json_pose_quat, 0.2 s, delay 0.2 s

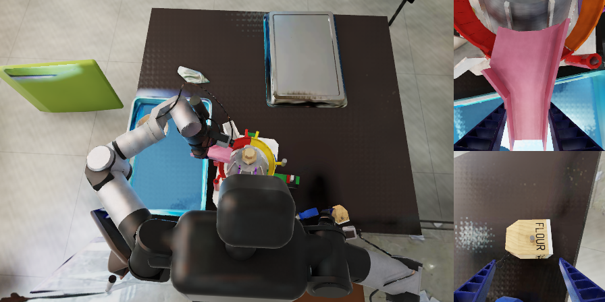R 164 -389 62, 58 -53 -61, -81 -32 -49, 79. L 370 115 227, -6 -27 -96, -98 21 0, 48. Camera -47 22 1341, 35 2 -94, 4 -100 -1
{"right": {"position": [0.164, -0.389, 0.062], "rotation": [0.016, 0.683, -0.584, 0.438], "gripper": 0.079}, "left": {"position": [0.370, 0.115, 0.227], "rotation": [0.108, 0.623, -0.770, 0.087], "gripper": 0.048}}

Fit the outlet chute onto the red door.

{"right": {"rotation": [0.016, 0.684, -0.583, 0.439], "gripper": 0.081}, "left": {"position": [0.370, 0.116, 0.216], "rotation": [0.108, 0.623, -0.770, 0.088], "gripper": 0.004}}
